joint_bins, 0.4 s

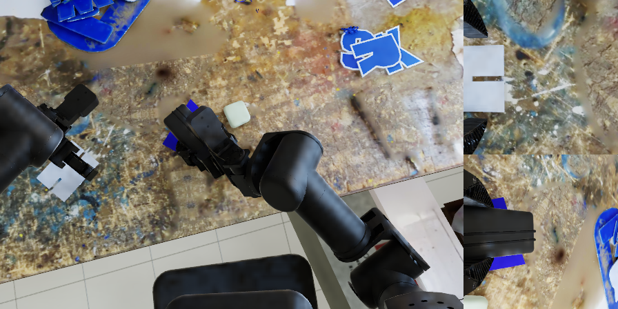R joints -18 -13 33 -116 -47 74 -30, 448 36 45, 56 38 -74, 54 -84 -3, 62. L joints -70 50 -80 -94 45 81 -28, 442 314 9, -1 0 -100, -74 -67 1, 99. Camera 157 -8 1046, 23 -3 -97, -14 -99 0

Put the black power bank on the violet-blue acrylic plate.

123 126 139 132 120 123 119 124 128 128 128 128 128 128 128 237
